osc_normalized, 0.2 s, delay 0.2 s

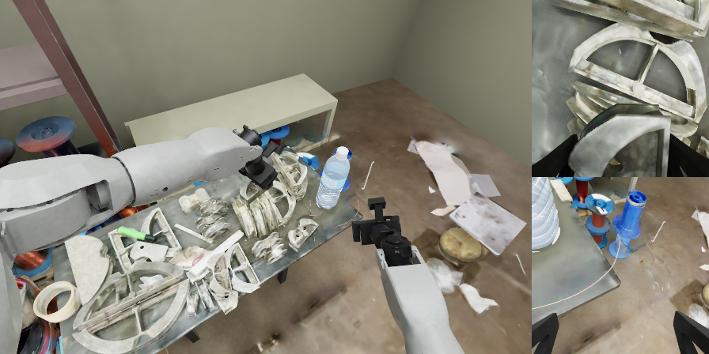R 593 -292 68, 79 -10 -60, 2 -98 19, 89. L 709 56 131, 20 -19 -96, -70 -71 0, 63. Base. Camera 156 60 794, 65 -2 -76, -1 -100 2

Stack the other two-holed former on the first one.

[0.000, 0.000, 0.000, 0.000, 0.000, 0.000, -0.98, -0.060, -0.139, 0.022, 0.000, -0.013, -0.009, 0.52, 0.000, 0.000, 0.000]
